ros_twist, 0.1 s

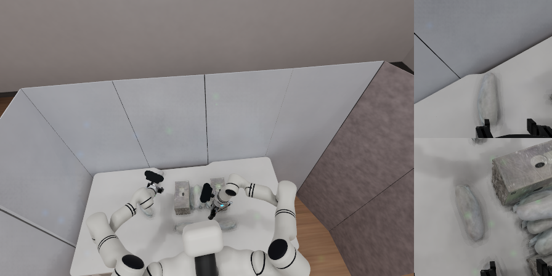R 322 -43 127, 6 27 -96, 95 -31 -2, 61. L 507 264 109, 59 5 -81, -36 -88 -32, 62. Camera -115 -5 1291, 63 -4 -78, -9 -100 -2

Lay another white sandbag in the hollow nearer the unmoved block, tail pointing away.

right_twist: {linear: {x: -0.064, y: 0.201, z: -0.069}, angular: {x: 0.08, y: -0.12, z: 1.01}}
right_gripper: {position: 0.061}
left_twist: {linear: {x: 0.024, y: 0.040, z: -0.048}, angular: {x: 0.05, y: -0.12, z: -0.15}}
left_gripper: {position: 0.062}
